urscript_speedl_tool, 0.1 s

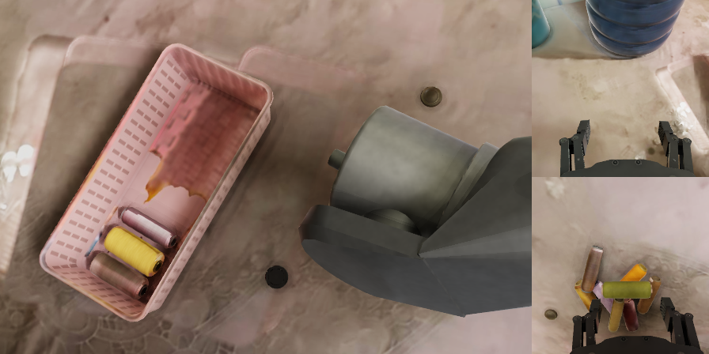R 6 633 96, 2 100 4, -49 5 -87, 64. L -587 452 197, 45 60 67, 84 -1 -55, 72. Camera 692, -19 95 23, 98 20 0

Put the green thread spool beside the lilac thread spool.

speedl(in_tool([0.000, -0.008, 0.037, 0.00, 0.00, 0.00]), a=5) # right
rq_move(27) # right
speedl(in_tool([0.000, 0.000, 0.000, 0.00, 0.00, 0.00]), a=5) # left
rq_move(0) # left
